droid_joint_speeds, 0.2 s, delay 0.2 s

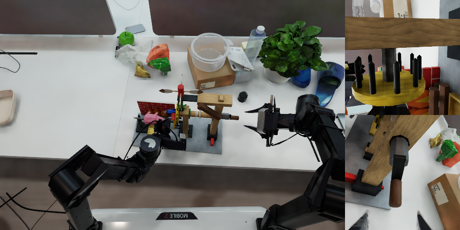R joints -19 93 63 -50 -64 -114, 338 -254 162, 36 83 -43, 86 -11 50, 44. L joints -44 107 36 59 -19 82, 371 25 99, 89 -40 -23, -24 3 -97, 12. Camera -20 -14 863, 48 3 -88, -2 -100 -4

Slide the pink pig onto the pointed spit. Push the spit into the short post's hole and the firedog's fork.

[0.00, 0.00, 0.00, 0.00, 0.00, 0.00, 0.51, -0.01, -0.03, 0.01, -0.08, -0.05, -0.05, 0.70]
